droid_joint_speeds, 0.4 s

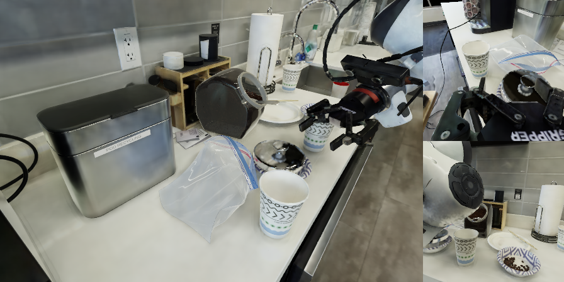R joints -13 -4 2 -152 69 106 34, 379 153 132, 2 91 -42, 100 -3 -3, 88. Camera 84 562 408, 75 -38 -54, -45 -89 1

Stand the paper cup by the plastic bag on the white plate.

[0.18, -0.04, 0.17, -0.29, 0.39, 0.11, -0.24, 0.00]
